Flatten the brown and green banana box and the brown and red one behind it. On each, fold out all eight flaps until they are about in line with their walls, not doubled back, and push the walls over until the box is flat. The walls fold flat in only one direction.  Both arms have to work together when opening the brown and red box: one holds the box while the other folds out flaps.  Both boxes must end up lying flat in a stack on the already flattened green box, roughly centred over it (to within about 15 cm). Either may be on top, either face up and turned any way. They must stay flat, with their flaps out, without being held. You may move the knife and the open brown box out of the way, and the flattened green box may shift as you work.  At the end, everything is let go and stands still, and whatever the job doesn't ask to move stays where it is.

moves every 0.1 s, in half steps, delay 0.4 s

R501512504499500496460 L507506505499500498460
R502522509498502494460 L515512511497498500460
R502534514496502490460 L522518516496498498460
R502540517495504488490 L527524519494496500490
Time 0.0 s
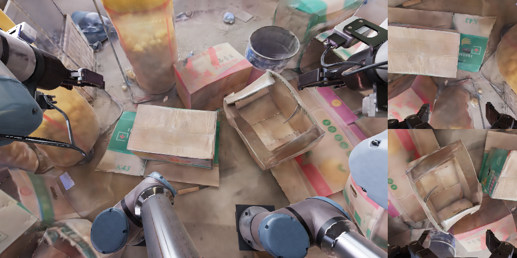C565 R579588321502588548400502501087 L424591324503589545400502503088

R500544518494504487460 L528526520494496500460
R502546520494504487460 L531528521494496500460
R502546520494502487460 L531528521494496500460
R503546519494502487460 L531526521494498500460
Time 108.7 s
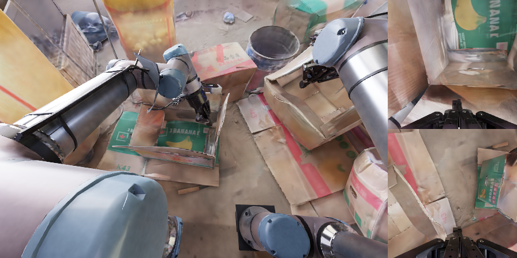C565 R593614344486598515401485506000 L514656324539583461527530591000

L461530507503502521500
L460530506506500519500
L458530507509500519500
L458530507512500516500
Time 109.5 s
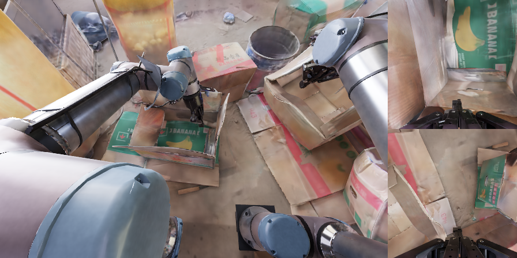C565 R593614344486598515401485506000 L505663326524590464523531592000

L458526507514498517500
L458526507514498517500
L458526507515498514500
L458526507515498514500
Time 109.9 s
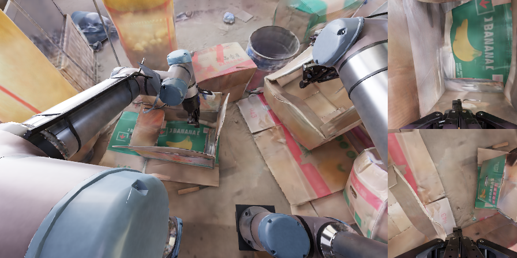C565 R593614344486598515401485506000 L501666327518593469521527594000

L456526507515498514500
L464522505512498514500
L464522505510500515500
L464522505509502516500
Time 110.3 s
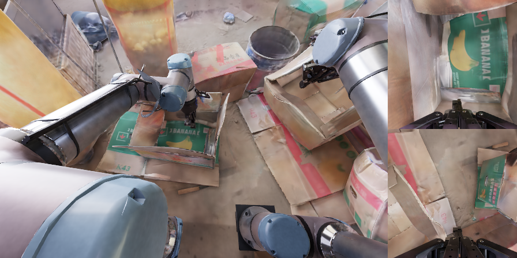C565 R593614344486598515401485506000 L496669328512596474519523595000

L463524506509504516500
L460526506509504519500
L458528507509506519500
L469522504506504516500
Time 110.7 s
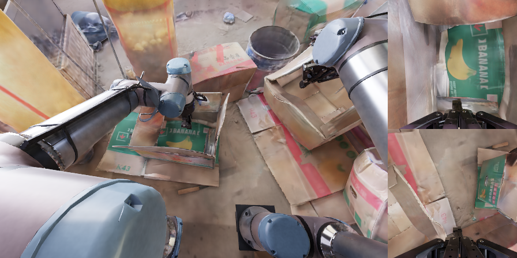C565 R593614344486598515401485506000 L491672329506598479518519596000

L469522504502508517500
L467524502499512520500
L463526503495514525500
L466522503496514522500
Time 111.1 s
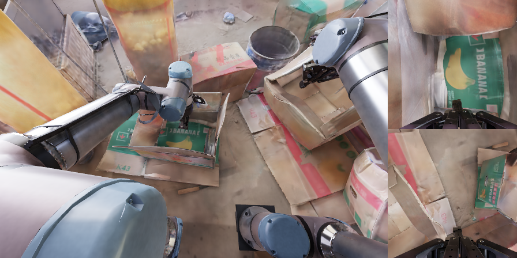C565 R593614344486598515401485506000 L487675330499598483518517597000

L464524505494516527500
L464524505494518527500
L461526505492518528500
L467522505493516525500
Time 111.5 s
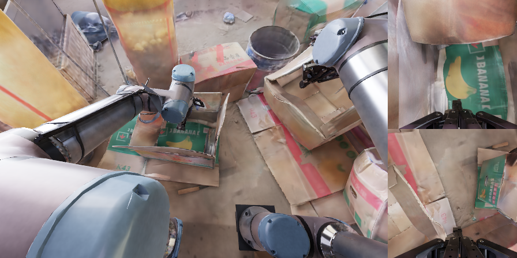C565 R593614344486598515401485506000 L483678330489598482521520596000

L464524505493516525500
L464524505494518527500
L464524505494518527500
L466524503493518525500
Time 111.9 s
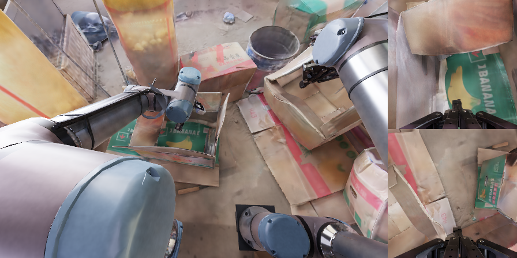C565 R593614344486598515401485506000 L478681331477595481526525593000

L469522504494516524500
L471520504493514522500
L474518504494514521500
L476518503496512520500
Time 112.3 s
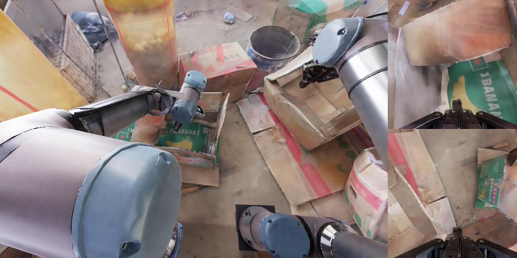C565 R593614344486598515401485506000 L474684331466592480529530591000

L477516504496512517500
L479514503498510515500
L483512505498508513500
L484510503496508511500
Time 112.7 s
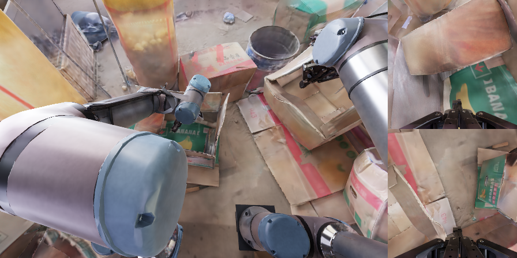C565 R593614344486598515401485506000 L471686332456588480532536588000

L486510502496506511500
L489508502498506510500
L487508501498506510500
L489508502499506508500
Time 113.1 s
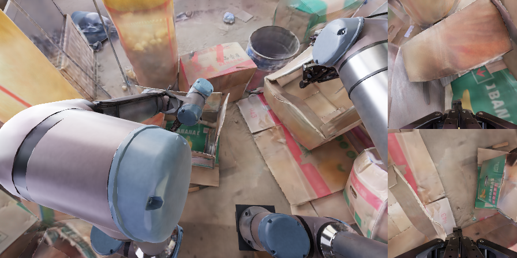C565 R593614344486598515401485506000 L468688332450585481533539586000

L490508501498504507500
L490508501498504507500
L492506499498504507500
L492506499498504507500
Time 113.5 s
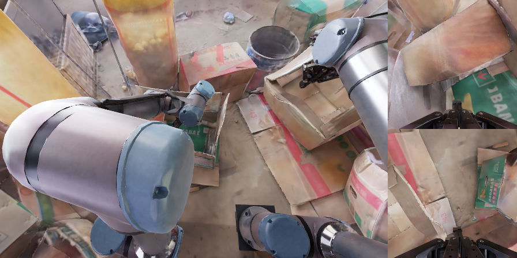C565 R593614344486598515401485506000 L467689332446582481534541585000

L493506501498504507500
L493506501498504504500
L493506501498504504500
L493504501
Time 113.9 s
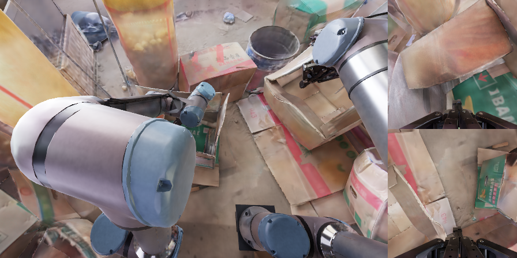C565 R593614344486598515401485506000 L466690332444581482534543584000

L493504501500504506500
L492504499500504506500
L493506498498504507500
L493506498500502506500
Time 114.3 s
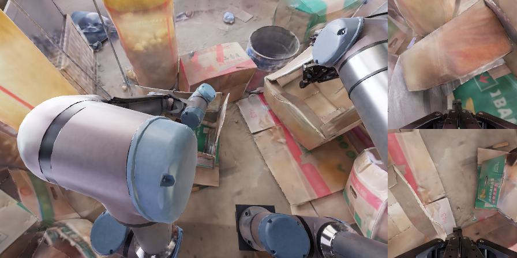C565 R593614344486598515401485506000 L465690333442579482534544583000

L494504500
L497504500
hold
hold
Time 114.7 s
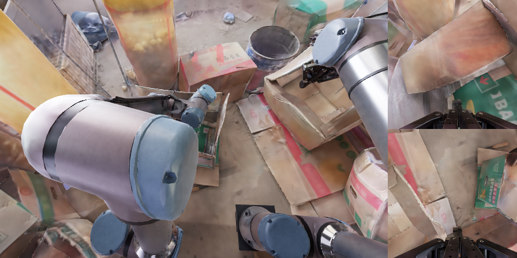C565 R593614344486598515401485506000 L464691333440578483535545582000

hold
hold
hold
hold
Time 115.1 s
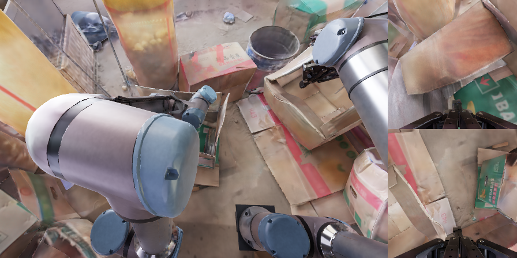C565 R593614344486598515401485506000 L464691333439577483534545582000

L510500499
L521500500
L514508501
L503516503
L490526504
L478532506
L471536504
L473532502
L470532502
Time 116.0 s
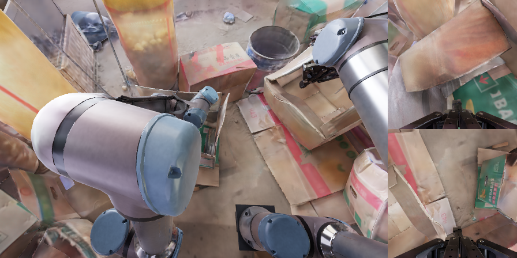C565 R593614344486598515401485506000 L465692333439577483534545582000

L470532502
L469534504
L467536505
L466536503
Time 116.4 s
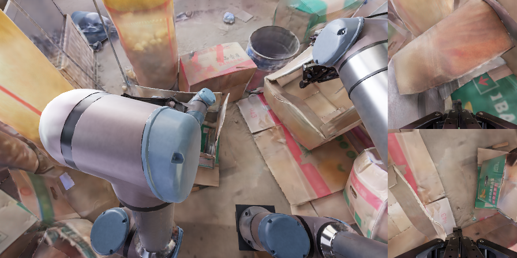C565 R593614344486598515401485506000 L462696334439577483534545582000

L470532502
L470516502
L467500502
L464486502
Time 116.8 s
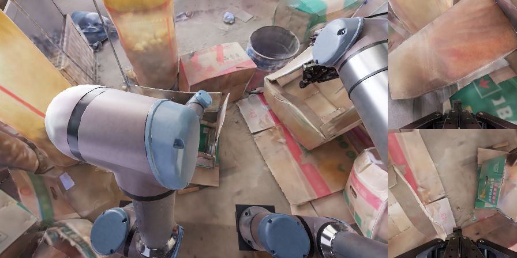C565 R593614344486598515401485506000 L459700334439577483534545582000

L467482502
L476470503
L486464502
L492458499
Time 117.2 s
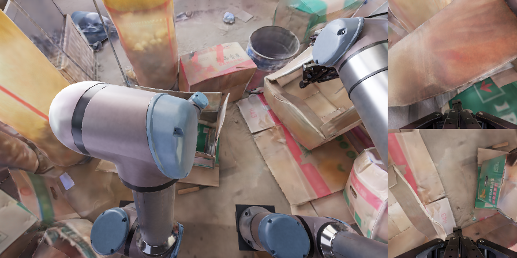C565 R593614344486598515401485506000 L455702334439577483534546582000

L497452497
L499450498
L502448499
L503448500
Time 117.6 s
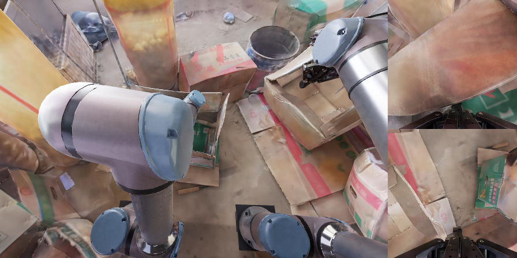C565 R593614344486598515401485506000 L452699335439577483534545582000

L503448500
L498448501
L494450500
L490450501
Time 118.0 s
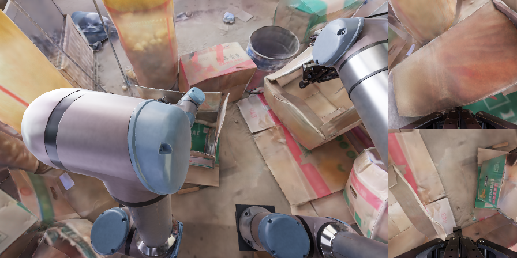C565 R593614344486598515401485506000 L452693334439577483534546582000

L487450501
L486448502
L486448502
L486448502
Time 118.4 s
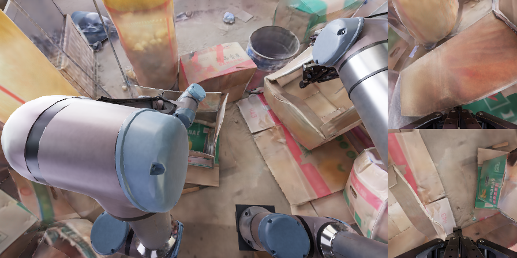C565 R593614344486598515401485506000 L452688334439577483534546582000

L486450502
L480452502
L477454501
L473454502
